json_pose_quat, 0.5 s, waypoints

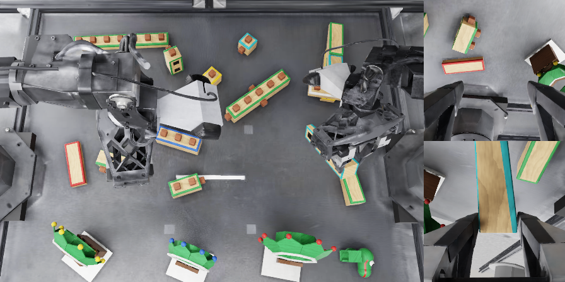R 4 -250 137, -47 -7 -88, 37 -92 -13, 31. L -5 124 249, -8 18 -98, -99 -16 5, 56. Camera -156 -1 806, 29 0 -96, 0 -100 0
{"right": {"position": [0.004, -0.250, 0.137], "rotation": [0.017, -0.948, -0.201, 0.245], "gripper": 0.031}, "left": {"position": [-0.005, 0.124, 0.249], "rotation": [0.044, -0.757, 0.646, 0.089], "gripper": 0.056}}

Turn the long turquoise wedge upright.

{"right": {"position": [-0.001, -0.209, 0.137], "rotation": [-0.092, -0.904, 0.269, 0.318], "gripper": 0.000}, "left": {"position": [-0.005, 0.124, 0.248], "gripper": 0.057}}
